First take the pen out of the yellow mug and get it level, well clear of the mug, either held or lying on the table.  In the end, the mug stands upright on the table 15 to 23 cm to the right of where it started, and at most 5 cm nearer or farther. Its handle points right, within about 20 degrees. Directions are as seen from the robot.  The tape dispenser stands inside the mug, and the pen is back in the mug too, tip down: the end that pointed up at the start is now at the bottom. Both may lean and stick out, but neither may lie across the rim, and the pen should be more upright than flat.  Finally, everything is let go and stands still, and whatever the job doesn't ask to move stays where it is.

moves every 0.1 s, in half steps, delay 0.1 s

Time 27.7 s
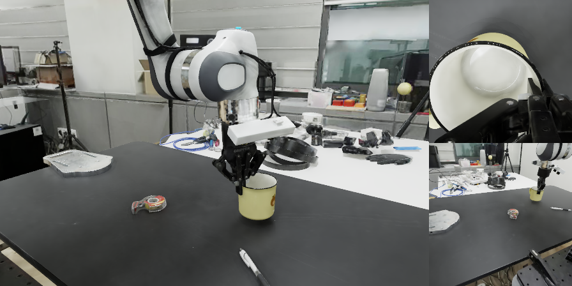C517 R518578413506600502408507461004e453434353

R536490517502556500497
R536494519502556500497
R539498521502556502497
R541502522502556502497
R543504522502556500497
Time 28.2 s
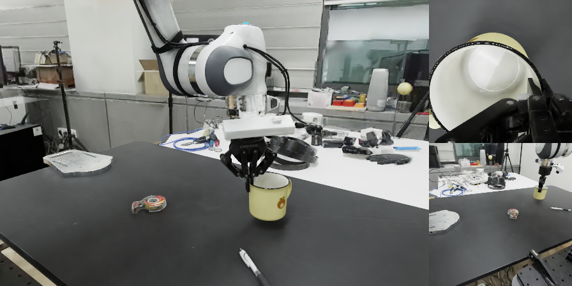C517 R524576412507600500400507499004e452435355

R545504524500556500497
R547504523500556500497
R549502523502556500497
R551502522502556500497
R551504522502556500497
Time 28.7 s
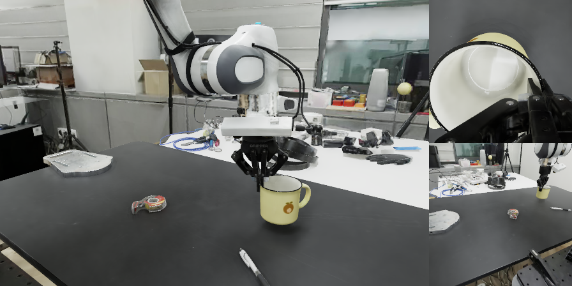C517 R530576412507600497406508534004e453438358

R551506522502556502497
R551506522502556500497
R553508522500556500497
R555510522500554500497
R555512522500554500497
